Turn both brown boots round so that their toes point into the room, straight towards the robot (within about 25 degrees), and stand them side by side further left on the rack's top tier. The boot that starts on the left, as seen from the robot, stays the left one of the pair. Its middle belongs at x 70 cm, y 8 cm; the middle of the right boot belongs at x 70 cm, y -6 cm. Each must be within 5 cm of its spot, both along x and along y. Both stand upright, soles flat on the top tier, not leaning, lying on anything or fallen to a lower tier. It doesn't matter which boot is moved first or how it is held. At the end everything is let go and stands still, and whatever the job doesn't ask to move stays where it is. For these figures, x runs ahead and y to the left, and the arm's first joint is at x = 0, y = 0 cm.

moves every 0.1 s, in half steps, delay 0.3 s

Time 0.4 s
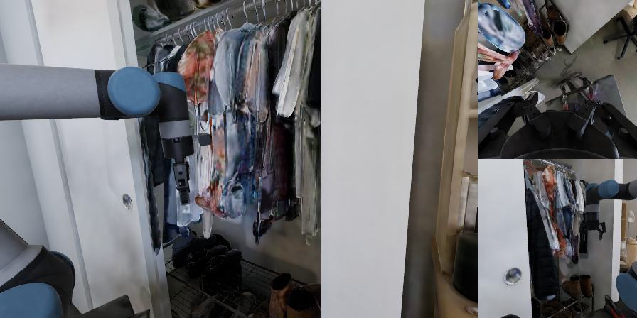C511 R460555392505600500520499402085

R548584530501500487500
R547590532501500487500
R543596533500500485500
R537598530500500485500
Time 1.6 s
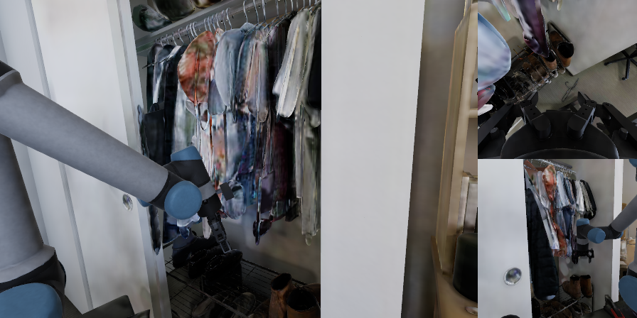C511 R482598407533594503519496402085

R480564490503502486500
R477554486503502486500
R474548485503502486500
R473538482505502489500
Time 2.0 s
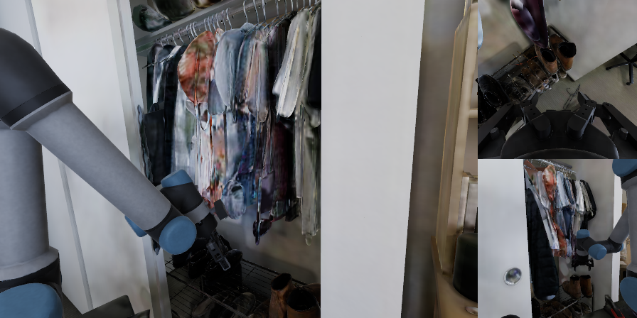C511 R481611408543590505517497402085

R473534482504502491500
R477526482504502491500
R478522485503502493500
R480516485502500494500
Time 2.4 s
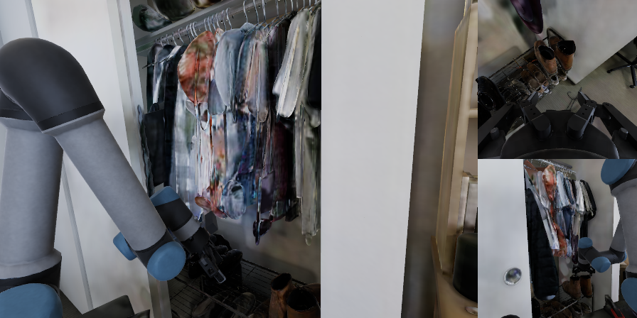C511 R477619406551586507516499401085

R483512489
R489508491
R493506495
R493506495
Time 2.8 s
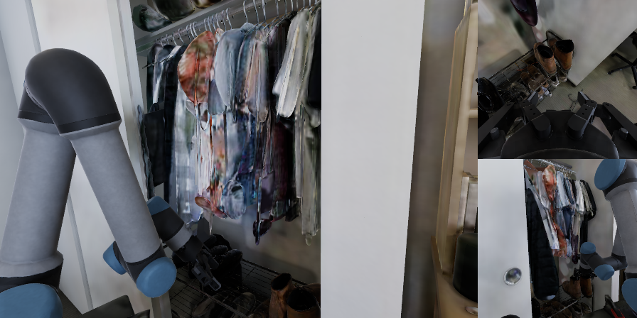C511 R474621403555583509515501401085

R495506496
R495504496
R497504497
R497502497
hold
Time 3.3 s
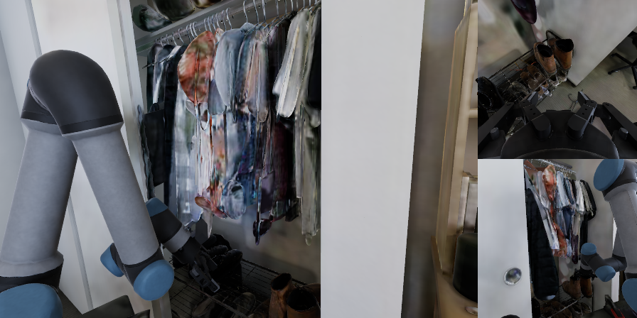C511 R474622403555583509515501401085

hold
hold
hold
R515502510500500496500
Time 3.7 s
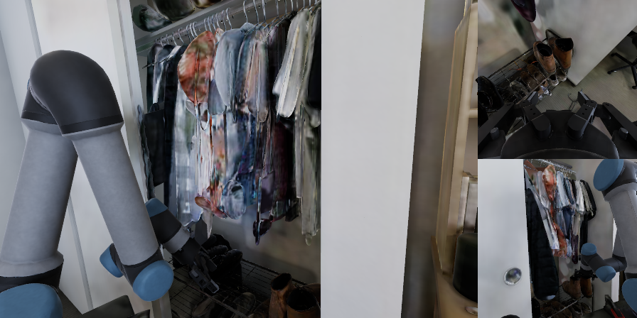C511 R473622402555583509515500401085

R556504542502500490500
R611514582502498484500
R657526614505498478500
R676546624504498474500
R676560619505498472500
R657570603504498474500
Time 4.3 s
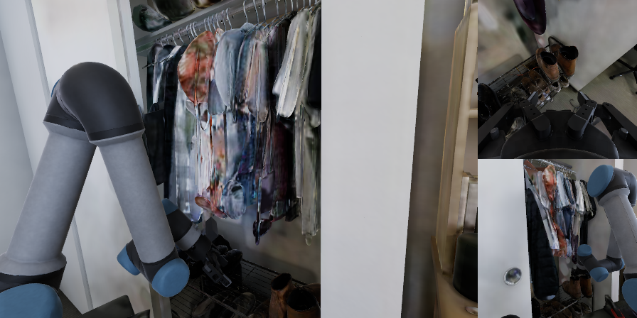C511 R486624412560579510516500401085

R624564577503500477500
R576546546502502486500
R536522519500502494500
R509506504
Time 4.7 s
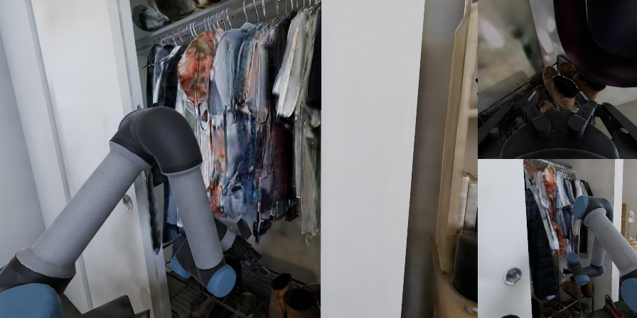C511 R515634432572568513517500401085

hold
hold
hold
R510508502500498500460
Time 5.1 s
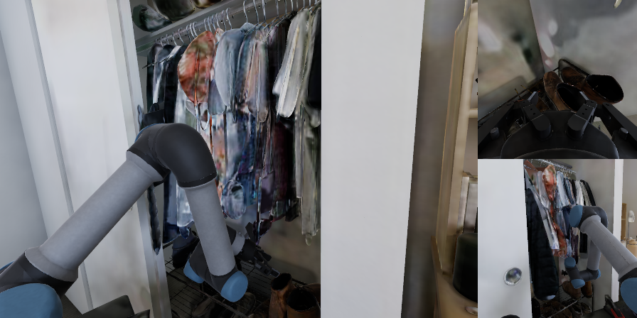C511 R522638436575565512516500401085

R519516506500496500460
R526524506500494500460
R522520505502496501465
R518522503501498503481
R518522503501498503491
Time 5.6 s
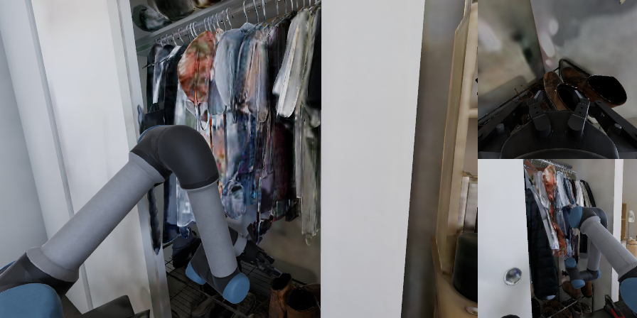C511 R524640436575565513518500402059

R518526503
R514520502
R512518503
R510518502
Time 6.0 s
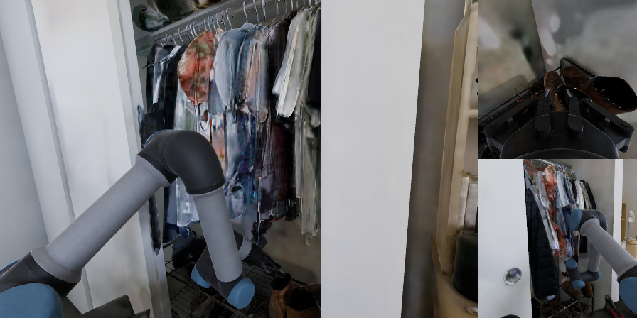C511 R527644437574565515519500402032

R512520503499500502500
R508514501
R508512501
R506514500
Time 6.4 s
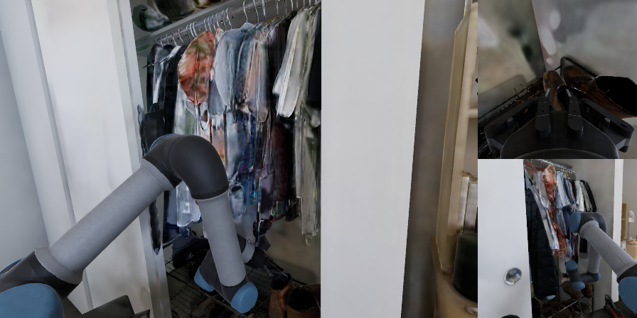C511 R529647437574565515520500402032

R508514501
R506508502
R504504502
R502502501499500502468
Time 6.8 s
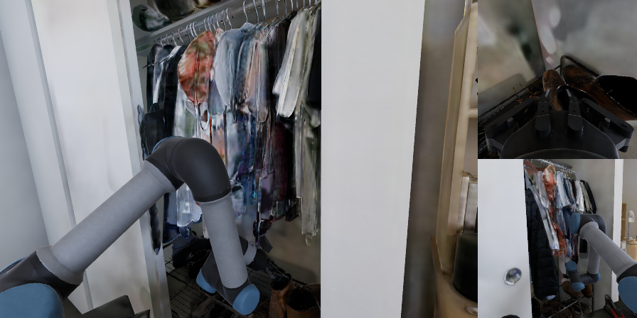C511 R531649438574566515520500402032

R500502500499500502468
R500500500500500500470
R502498501500500500485
R502498501500500500487
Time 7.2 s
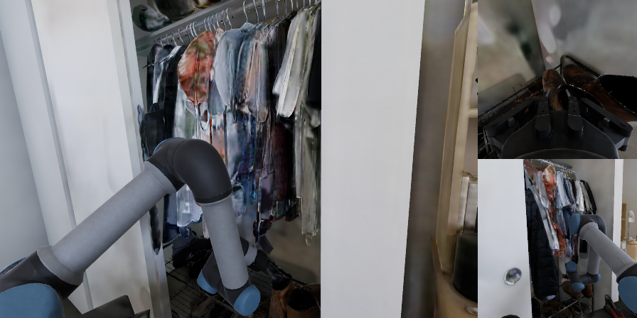C511 R531650438573566515520500402022

R500500500500500500487
R500500500500500500487
hold
hold
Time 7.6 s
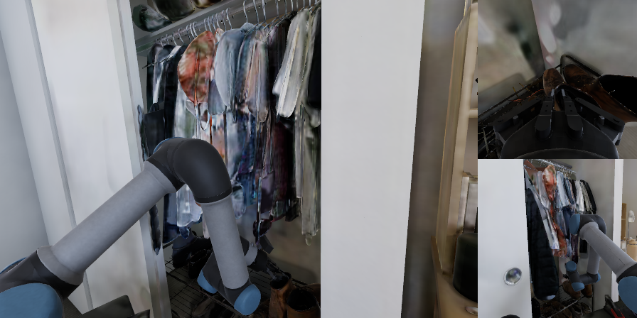C511 R531650438573567515520500402013

hold
hold
R497490501
R494482504
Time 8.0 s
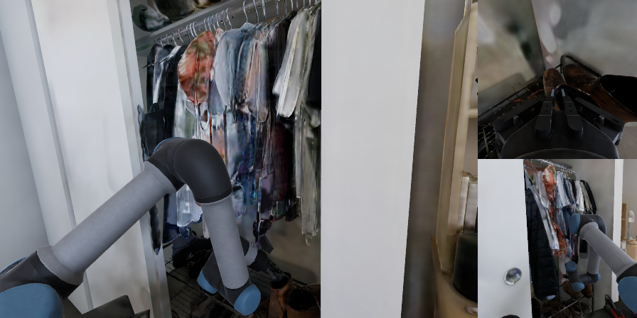C511 R531650438573567515520500402012

R491470507
R487462510
R490470509
R495484507
R500494504
R501496503
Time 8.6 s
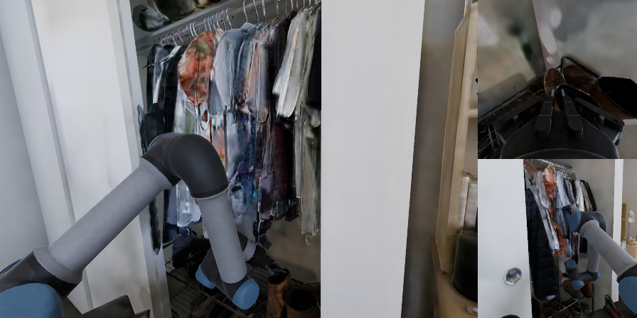C511 R529646439573567514520500402012

R501496503
R500496504
R501496503
R501496503
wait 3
R494498500501486498490
R486498498501470498490
R479500498500458500490
R479502498499456502490
R479502498500454500490
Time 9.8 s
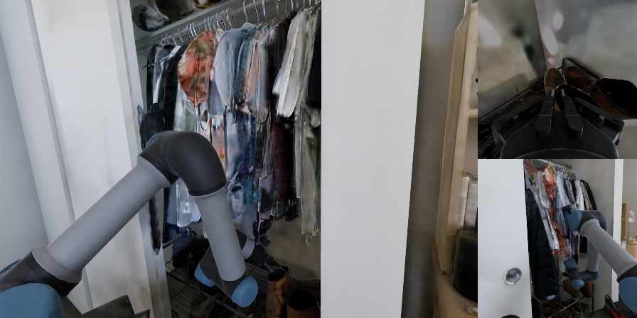C511 R528644439573566518524500403012

R477500497500454500490
R477500497500454500490
R477502497499456502490
R480502496500454500490
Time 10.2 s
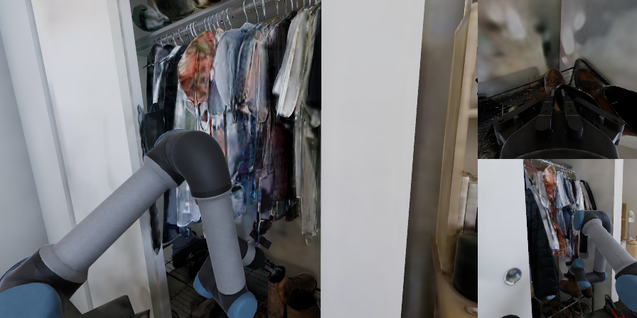C511 R525644439565566538550500414012

R477500497500454500490
R478500495500454500490
R476500497500456500490
R478502495500456500490
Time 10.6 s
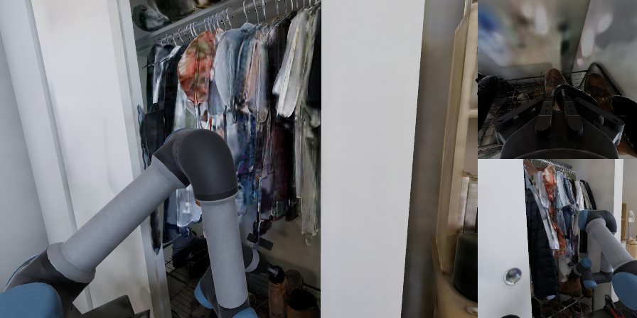C511 R521645439551567554573500431012

R476502495500454500490
R478500495501454503490
R476500495501454503490
R476500495502454501490
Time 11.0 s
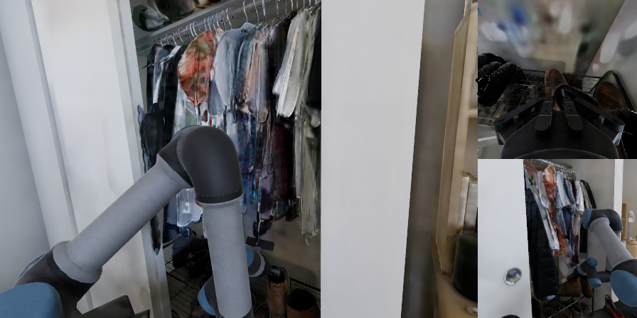C511 R517645439534566566589500454012

R478500495500454500490
R478498495500454500490
R481498494500456500490
R479498494503454499490
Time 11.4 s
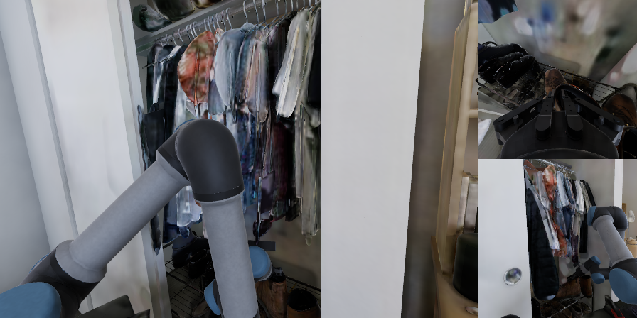C511 R513645438513567573598500482012

R481498494502456501490
R481498494502456501490
R483500495500460500490
R484508496502466501490
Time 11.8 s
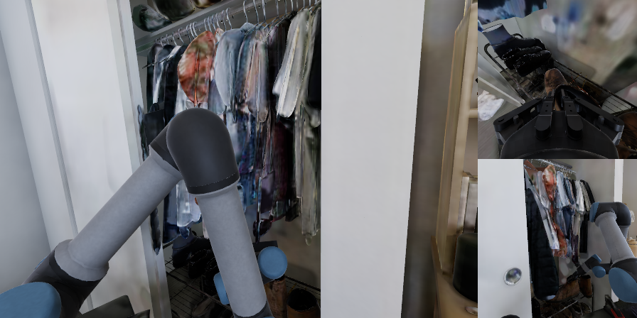C511 R509645437495567574600500507012

R486514497500472500490
R492522499502482501490
R494526500500490500490
R496522500
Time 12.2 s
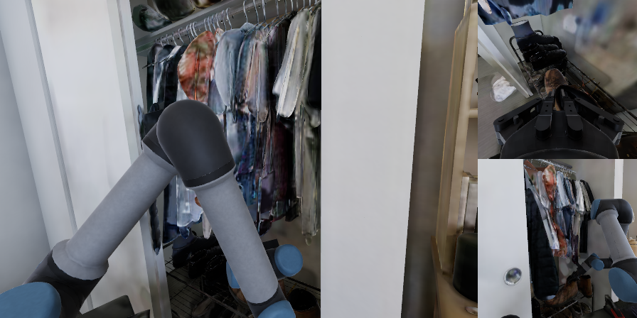C511 R506646436474567570594500534011

R496512498
R498506499
R497506501501500503521
R496506500501500503521
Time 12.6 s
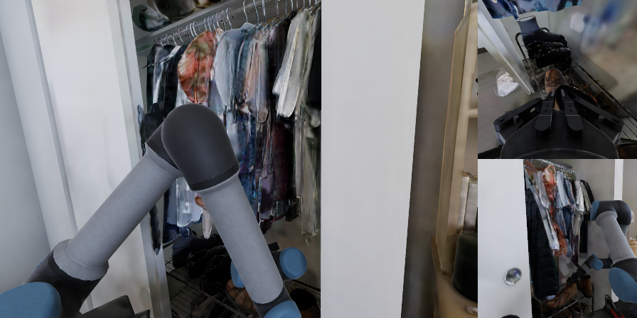C511 R505649436470567568592500540011

R496506500501500503521
R496504498499500502511
hold
hold
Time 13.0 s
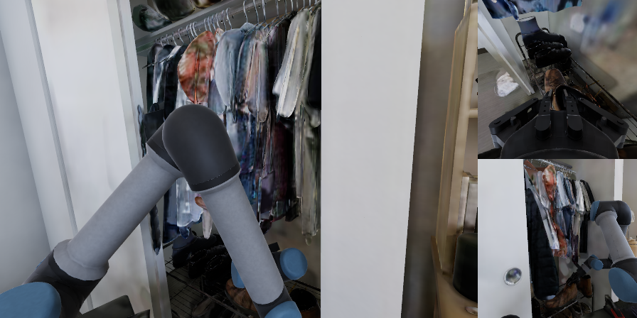C511 R505649436470567568592500540022

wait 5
R504484491
R507468483
R511450474
R512446475
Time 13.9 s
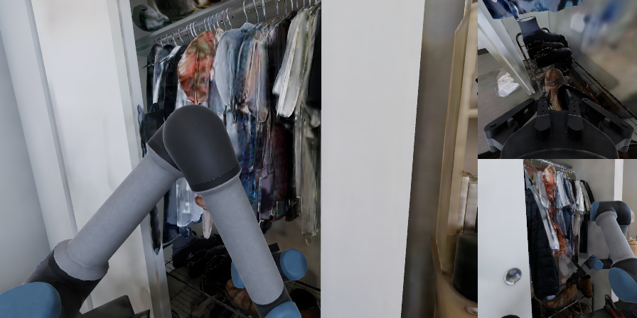C511 R505649436470567568592501540032

R509462482
R506480491
R501496498
hold
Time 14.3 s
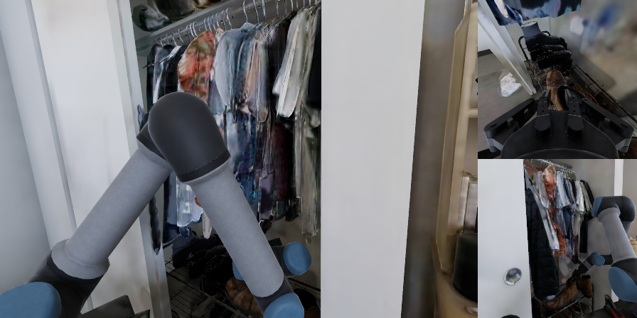C511 R506642432469566568592501540032

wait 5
R507498509501516498500
R514498519501532498500
R516496524500546500500
R514498523499546502500
R511500522499546502500
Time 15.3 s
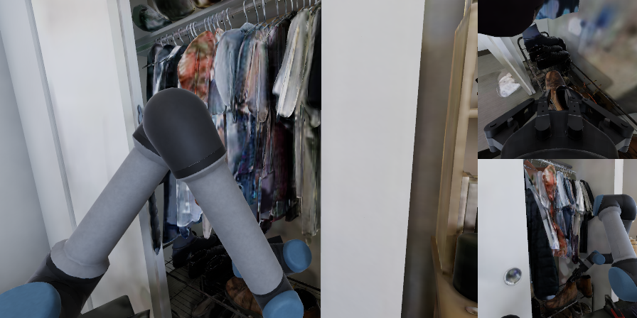C511 R507640432471567569592500539032

R509502521499544502500
R506502517499544502500
R507504516499544502500
R505504513499544502500
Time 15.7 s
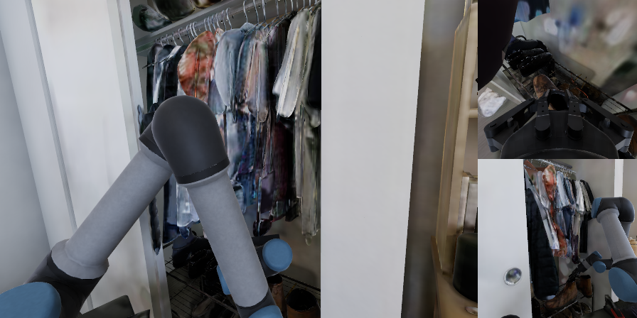C511 R511639436492567574599499511032

R504504512499544502500
R502504512499544502500
R502506512502544501500
R501506509502544501500
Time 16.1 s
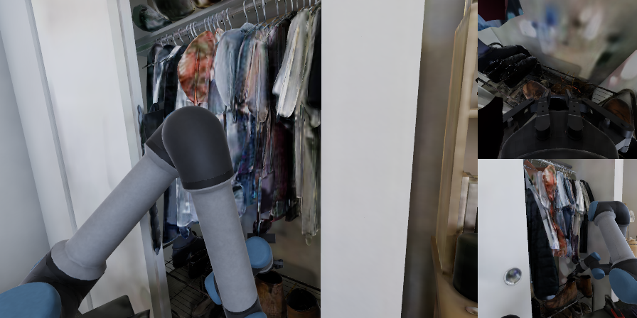C511 R513638438516567572598499479032

R500506506502544501500
R498506506500546500500
R497506503502546501500
R495506502502544501500
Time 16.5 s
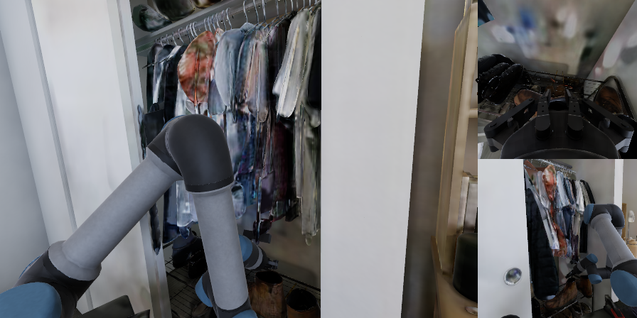C511 R514638440536566566588499453032

R497506501503544499500
R496506500501544498500
R496506500501544498500
R494504500503544499500
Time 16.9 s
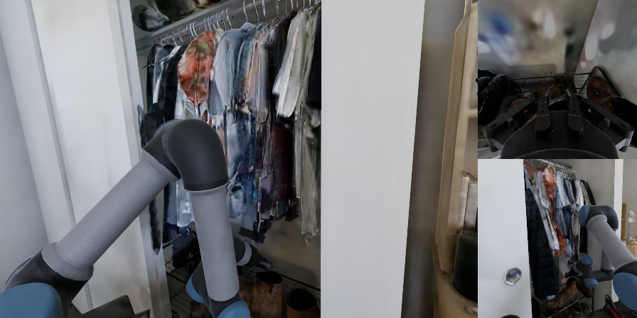C511 R515638440553566554571500430032

R494506498503544497500
R493506495502544496500
R493508495501544498500
R491506496501544498500
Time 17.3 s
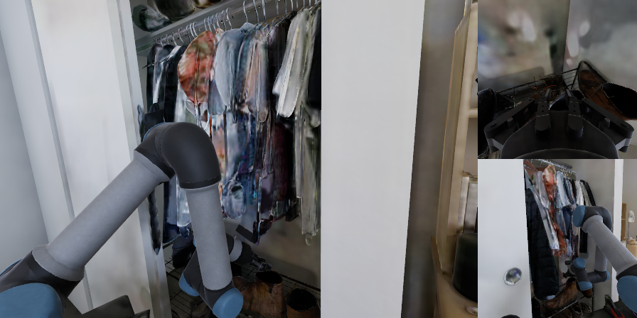C511 R514638440566564539552499414032

R490508494502544496500
R488508493500544496500
R489508491500544496500
R488506493500542496500
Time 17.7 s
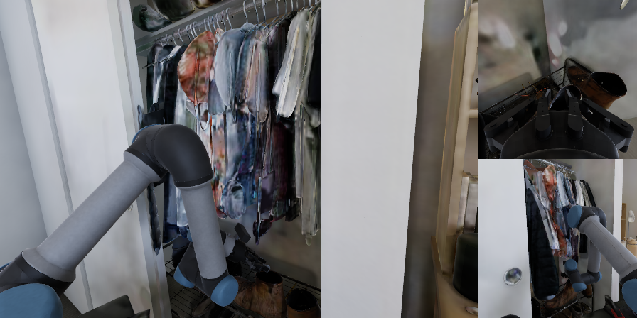C511 R513638438576562517522500402032

R490506492500540494500
R491506496500528496500
R491508494499524497500
R491508496499522497500
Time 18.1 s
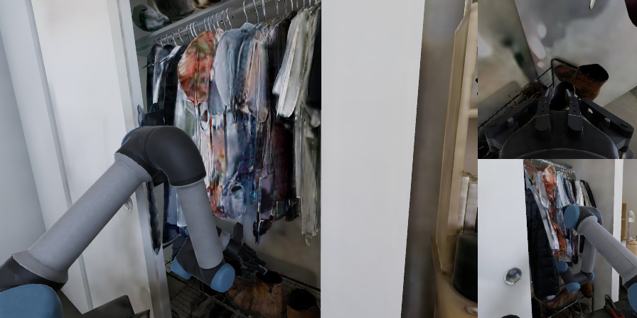C511 R512638436580560496495500400032

R493504495499526497500
R494502500499520497500
R494502498499516497500
R494502500499514497500
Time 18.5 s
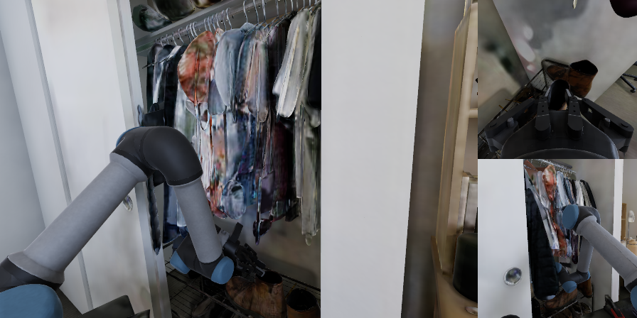C511 R510639435580558482478499402032

R494500498499516497500
R494500500501516498500
R494500500502514496500
R496500500501512498500
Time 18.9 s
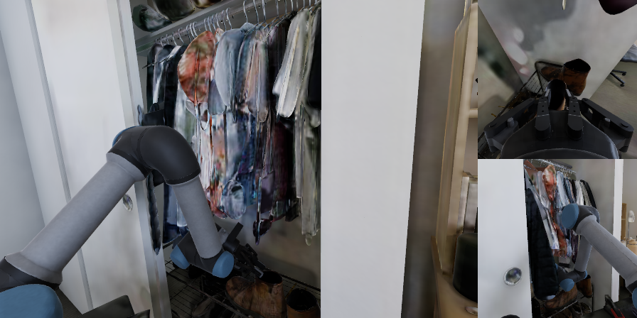C511 R510640433578556472467499406032

R496500500499512497500
R496500500499512497500
R496500500499512497500
R496498500499512497500
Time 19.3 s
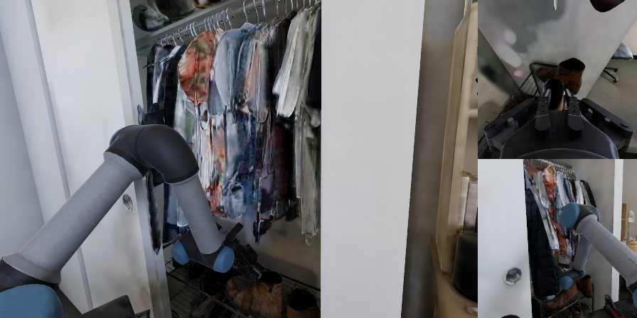C511 R509640433576555465459499409032

R496498500499514497500
R493498501499514497500
R495498502501512498500
R497498503
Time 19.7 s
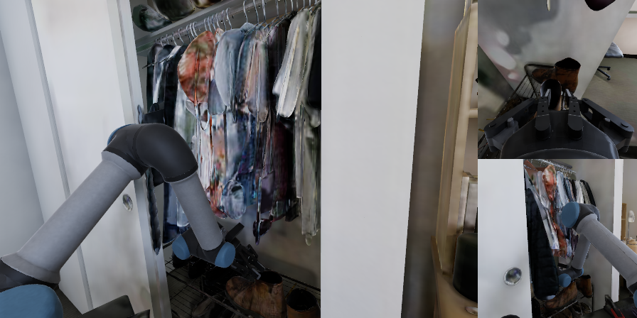C511 R508640432573554458452499413032

R500498504
R500498504
R500498504
hold
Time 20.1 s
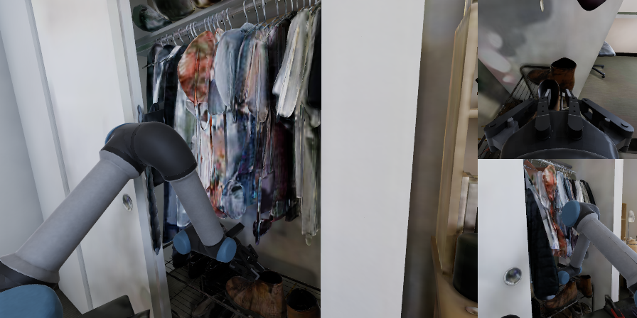C511 R507640431571553454446499416032

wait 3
R505508493501502503500
R512516487505506504500
R515522484506508507500
R514524486504508506500
R512526487504506506500
R511526489504506506500
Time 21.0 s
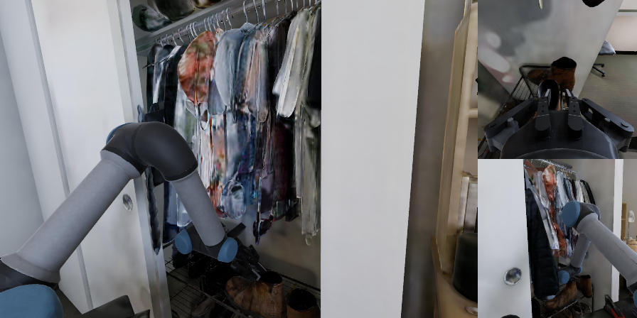C511 R509641431570555454444500417032

R506520491503504503500
R506520491500502504500
R506520490500502504500
R506522490
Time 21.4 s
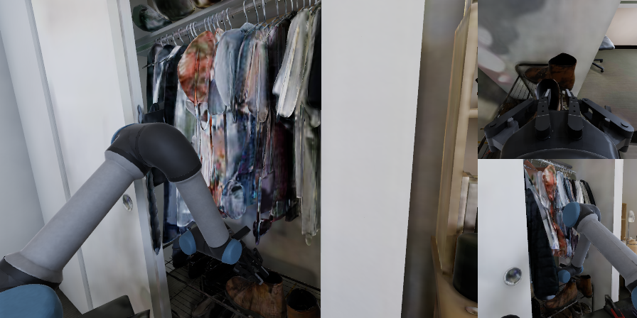C511 R511644429566558453441501419032

R506518491
R505518493501502503500
R505518493
R505516493
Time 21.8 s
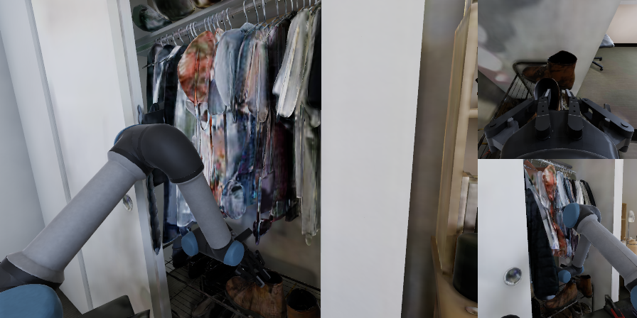C511 R512646428565560452441500420032

R502512494
R502508496
R500508496501500503468
R500508496501500503468
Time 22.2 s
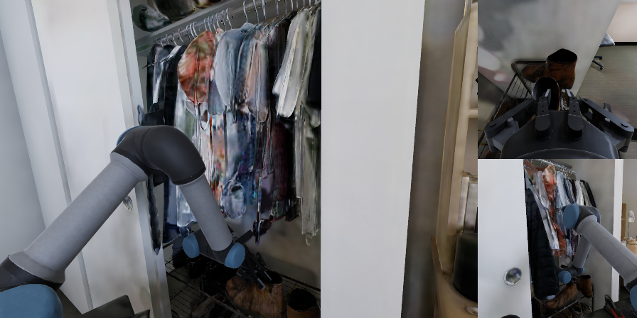C511 R512648428564561452440500420032

R500508496501500503470
R501504498500500500485
R501502498500500500493
R501502498500500500493
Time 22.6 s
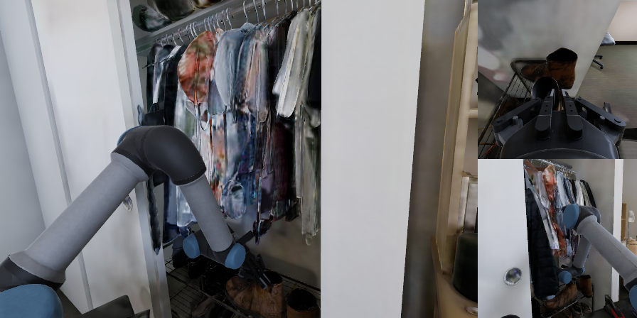C511 R512648427563561453440500420015

R501502498500500500493
hold
hold
hold
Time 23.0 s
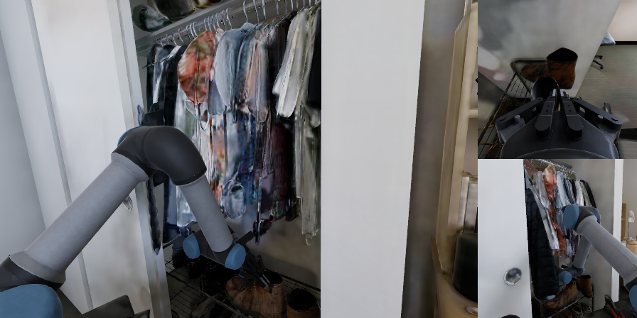C511 R513649427564561453440500420007

hold
R498494499
R498486499
R500476500
R502468501
R501474503
R499484502
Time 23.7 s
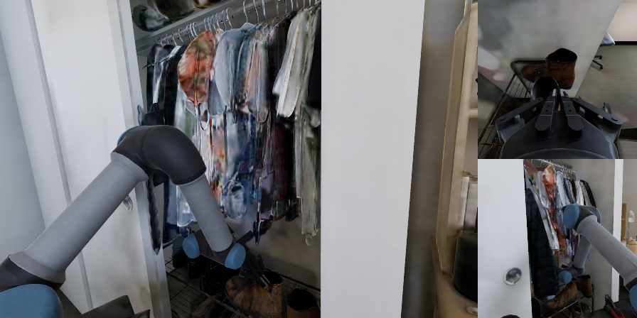C511 R512648427563561453440500420007

R501492503
R501492503
R501490503
R500490504
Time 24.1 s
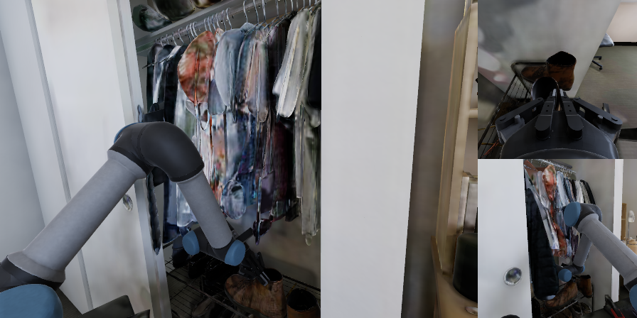C511 R512645427563561452440500420007

R501494503
R501496503
hold
hold
hold
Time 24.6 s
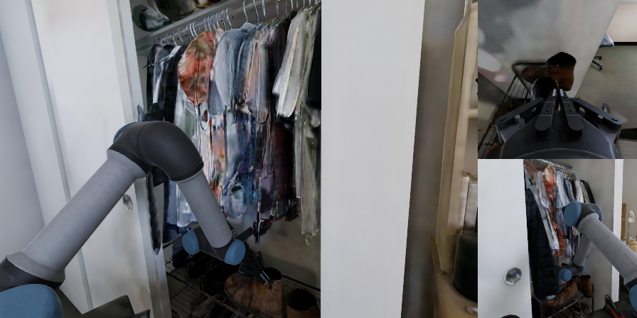C511 R513644427563561453440500420007

hold
R504500512500486500493
R509500525500474500493
R511502532499462502493
R511504532499462502493
R506506522497470501493
